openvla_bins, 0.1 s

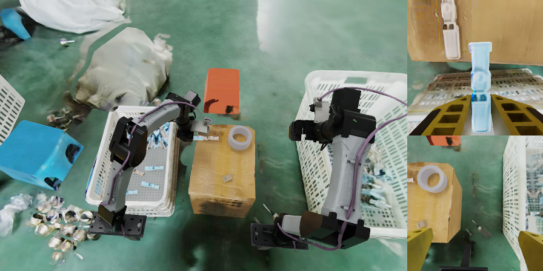R 352 -4 762, 2 8 100, 100 7 -2, 94. L -63 6 1035, 16 52 84, -6 85 -52, 18. Camera 1252, 1 -53 -85

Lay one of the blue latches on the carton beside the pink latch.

128 128 128 128 128 128 255 136 131 130 127 128 128 0
